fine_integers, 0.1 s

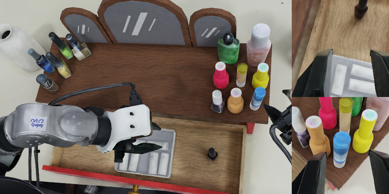R 275 -261 202, 68 53 -50, 61 -79 -1, 31. L 229 -62 133, 12 -66 -75, -99 -15 -2, 30. Camera 95 -189 709, 34 25 -91, 9 -97 -23
27548,-26097,20157,-23422,-7879,-13423,3106,22924,-6221,13267,19480,-16890,7668,2959

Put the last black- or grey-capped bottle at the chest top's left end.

27555,-26093,20164,-23419,-7882,-13429,3192,22823,-9713,12517,19218,-17838,6832,2934
